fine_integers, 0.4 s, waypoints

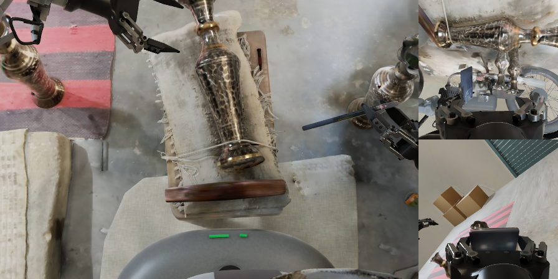R 417 -243 474, 79 59 -16, 36 -66 -66, 80. L 522 115 547, -8 -88 -47, 99 -1 -14, 92. Camera 114 48 1273, 28 1 -96, 3 -100 0
41717,-24319,47428,-19129,927,-12581,8045,52182,11452,54653,15396,16499,-10692,9244

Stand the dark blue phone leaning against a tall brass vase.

41682,-28246,42816,-21024,2261,-11107,6388,52200,11366,54874,15366,16463,-10710,9356
